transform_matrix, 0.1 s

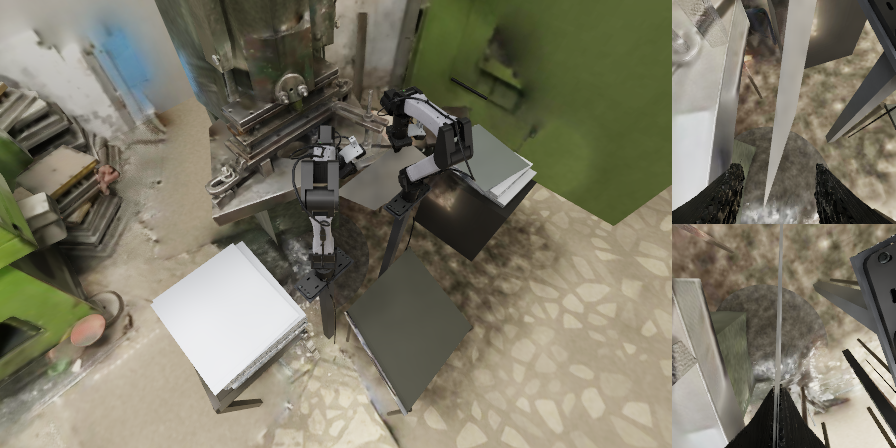R 133 -292 459, 0 -12 -99, -88 47 -5, 1. L 202 -109 449, -9 -68 -73, -96 26 -13, 43. Camera -339 515 1358, 38 -38 -85, -71 -71 0
right matrix: -0.471 -0.882 -0.001 0.133 -0.876 0.468 -0.115 -0.292 0.102 -0.053 -0.993 0.459; gripper: 0.001
left matrix: -0.280 -0.956 -0.088 0.202 -0.682 0.263 -0.682 -0.109 0.675 -0.131 -0.726 0.449; gripper: 0.043

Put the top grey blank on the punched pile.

right matrix: -0.520 -0.849 -0.097 0.107 -0.814 0.527 -0.246 -0.332 0.260 -0.049 -0.964 0.478; gripper: 0.000
left matrix: -0.251 -0.961 -0.113 0.197 -0.755 0.268 -0.598 -0.093 0.605 -0.065 -0.793 0.424; gripper: 0.044
